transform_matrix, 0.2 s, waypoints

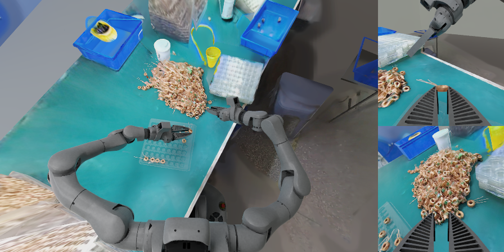R 653 -121 102, 51 60 -61, 52 -78 -33, 27. L 510 5 81, 25 -88 -42, -96 -27 0, 19. Camera 51 5 1143, 42 0 -91, 3 -100 1
right matrix: 0.682 0.523 0.511 0.653 0.149 -0.784 0.602 -0.121 0.716 -0.335 -0.613 0.102; gripper: 0.027
left matrix: 0.113 -0.962 0.248 0.510 -0.399 -0.272 -0.875 0.005 0.910 0.000 -0.415 0.081; gripper: 0.019

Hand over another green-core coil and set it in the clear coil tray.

right matrix: 0.628 0.593 0.504 0.681 0.272 -0.774 0.572 -0.126 0.729 -0.223 -0.647 0.098; gripper: 0.028
left matrix: 0.080 -0.981 0.178 0.490 -0.446 -0.195 -0.873 0.030 0.891 -0.009 -0.453 0.074; gripper: 0.007
